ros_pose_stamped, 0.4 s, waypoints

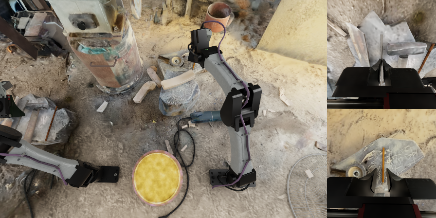R 610 -160 79, 74 -12 -66, -21 -98 -5, 29. L 260 697 79, 38 -5 -93, -1 -100 6, 6. Camera 66 -3 704, 35 2 -94, 3 -100 -1
right_pose: {position: {x: 0.6102, y: -0.1599, z: 0.0788}, orientation: {x: 0.904, y: -0.105, z: 0.413, w: 0.021}}
right_gripper: {position: 0.0295}
left_pose: {position: {x: 0.2598, y: 0.6968, z: 0.0787}, orientation: {x: 0.981, y: 0.003, z: 0.191, w: 0.028}}
left_gripper: {position: 0.0057}

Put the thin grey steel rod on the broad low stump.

right_pose: {position: {x: 0.6332, y: -0.1673, z: 0.0672}, orientation: {x: 0.897, y: -0.107, z: 0.429, w: 0.014}}
right_gripper: {position: 0.0298}
left_pose: {position: {x: 0.2637, y: 0.7030, z: 0.0789}, orientation: {x: 0.979, y: -0.003, z: 0.205, w: 0.000}}
left_gripper: {position: 0.0000}
